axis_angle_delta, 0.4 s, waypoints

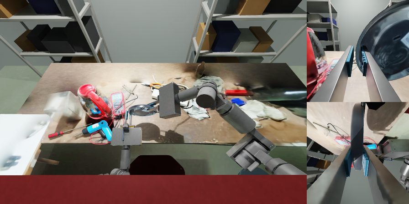R 381 22 188, 14 72 -68, -98 0 -20, 16. L 373 139 141, 98 0 19, 0 -100 2, 13. Base. Head 0 57. Camera 61 0 736, 54 1 -84, 0 -100 -1

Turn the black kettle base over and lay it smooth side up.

right position: -0.1 0.0 0.1; rotation: -0.06 -0.60 0.80 0.7; gripper: 0.0
left position: -0.1 -0.2 0.1; rotation: 0.89 -0.23 0.39 0.7; gripper: 2.0
base: 0.0 0.0 0.0
